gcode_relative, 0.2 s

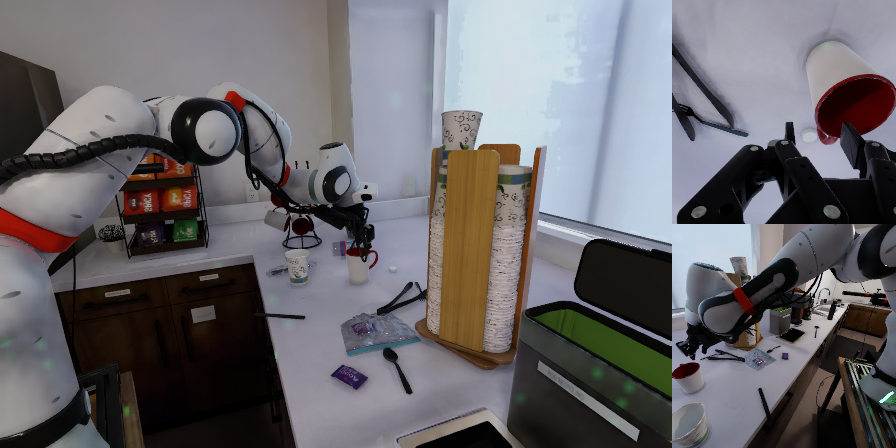R 791 217 153, 35 7 -93, 5 99 10, 44. Camera 143 -574 512, 54 79 -27, 82 -58 -4

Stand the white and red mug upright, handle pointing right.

G91 G1 X-0.2 Y0.7 Z-0.1 A0.0 B0.0 C0.0 S44.3
